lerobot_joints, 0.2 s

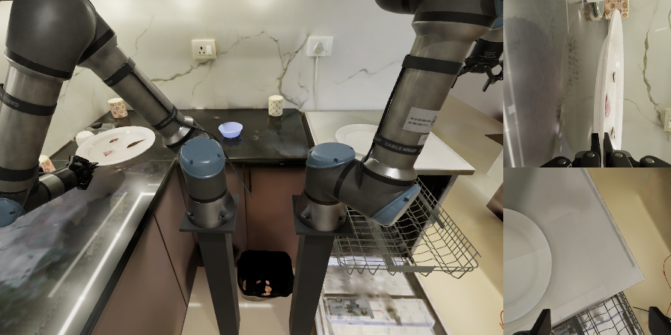R joints -136 -102 -88 -69 94 -21, 344 -699 286, 18 -9 -98, -43 -90 0, 88. L joints 27 -120 -115 -101 36 70, 163 629 74, 97 -11 -23, 23 -2 97, 6. Camera -560 -2 581, 82 6 -58, 5 -100 -3
{"right_j1.pos": -136.4, "right_j2.pos": -101.7, "right_j3.pos": -88.1, "right_j4.pos": -69.4, "right_j5.pos": 94.4, "right_j6.pos": -21.1, "right_grip.pos": 100, "left_j1.pos": 27.2, "left_j2.pos": -120.1, "left_j3.pos": -114.7, "left_j4.pos": -101.4, "left_j5.pos": 35.5, "left_j6.pos": 69.7, "left_grip.pos": 7}

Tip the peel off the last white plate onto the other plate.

{"right_j1.pos": -136.4, "right_j2.pos": -101.7, "right_j3.pos": -88.1, "right_j4.pos": -69.4, "right_j5.pos": 94.4, "right_j6.pos": -21.1, "right_grip.pos": 100, "left_j1.pos": 24.1, "left_j2.pos": -119.4, "left_j3.pos": -113.8, "left_j4.pos": -104.3, "left_j5.pos": 40.0, "left_j6.pos": 72.3, "left_grip.pos": 0}
